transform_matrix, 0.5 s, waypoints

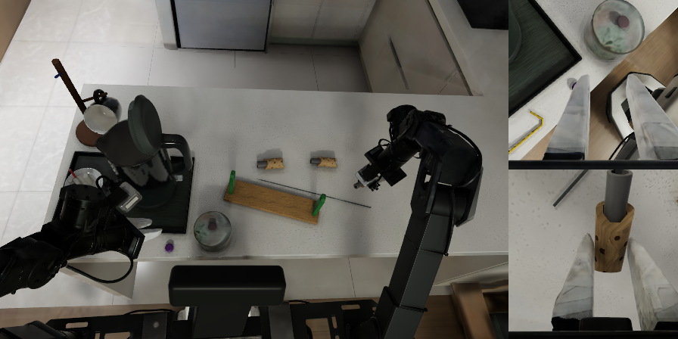R 403 -407 101, 4 6 -100, 84 54 6, 26. L 225 155 190, 39 -61 -69, -65 -71 27, 28. Camera -5 -3 871, 48 -9 -87, -2 -100 9
right matrix: -0.544 0.838 0.039 0.403 0.839 0.541 0.057 -0.407 0.027 0.064 -0.998 0.101; gripper: 0.026
left matrix: 0.655 -0.648 0.388 0.225 -0.345 -0.714 -0.610 0.155 0.672 0.265 -0.691 0.190; gripper: 0.028

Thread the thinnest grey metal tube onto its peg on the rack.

right matrix: -0.508 0.860 0.059 0.383 0.859 0.499 0.117 -0.355 0.072 0.110 -0.991 0.130; gripper: 0.024
left matrix: 0.703 -0.605 0.373 0.226 -0.271 -0.713 -0.647 0.141 0.657 0.354 -0.665 0.187
